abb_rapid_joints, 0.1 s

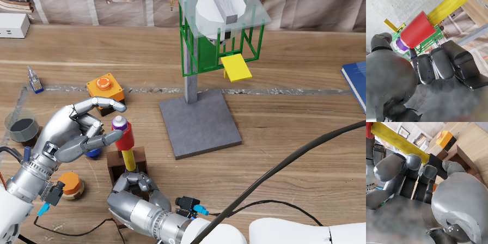R joints -4 -41 -102 -123 -135 7 29, 429 137 129, 97 16 -18, 15 -99 -7, 17, tips -44 -147 236, -46 -177 238, -11 -127 172, 11 -127 167, 23 -134 139. L joints 75 23 -4 -106 -24 -28 -28, 430 144 307, 3 -100 1, 100 3 0, 41, tips -76 139 221, -75 192 222, -32 148 127, -13 150 125, 2 166 111. Camera -5 -6 892, 60 6 -80, 7 -100 -2
T_ROB_R: MoveAbsJ [-3.9,-40.7,-101.8,-122.5,-134.9,6.6,29.1], vmax, fine, tool0;
T_ROB_R: g_MoveTo 17.2;
T_ROB_R: Set_thumb [-44.0,-146.7,236.1];
T_ROB_R: Set_index [-46.1,-177.0,237.7];
T_ROB_R: Set_middle [-10.8,-127.4,172.3];
T_ROB_R: Set_ring [10.7,-126.6,166.5];
T_ROB_R: Set_little [22.8,-134.1,139.5];
T_ROB_L: MoveAbsJ [75.4,23.1,-3.6,-105.8,-23.9,-27.6,-27.9], vmax, fine, tool0;
T_ROB_L: g_MoveTo 41.2;
T_ROB_L: Set_thumb [-75.9,139.0,220.6];
T_ROB_L: Set_index [-74.8,192.0,221.7];
T_ROB_L: Set_middle [-32.2,148.4,127.4];
T_ROB_L: Set_ring [-12.8,150.4,125.0];
T_ROB_L: Set_little [1.9,165.9,111.4];

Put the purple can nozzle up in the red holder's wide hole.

T_ROB_R: g_MoveTo 0.0;
T_ROB_R: Set_thumb [-44.1,-146.5,236.2];
T_ROB_R: Set_index [-45.9,-176.5,237.6];
T_ROB_R: Set_middle [-10.8,-127.4,172.5];
T_ROB_R: Set_ring [10.7,-126.6,166.7];
T_ROB_L: g_MoveTo 44.3;
T_ROB_L: Set_thumb [-75.5,139.8,220.5];
T_ROB_L: Set_index [-74.8,192.1,221.7];
T_ROB_L: Set_middle [-32.2,148.4,127.6];
T_ROB_L: Set_ring [-12.8,150.4,125.1];
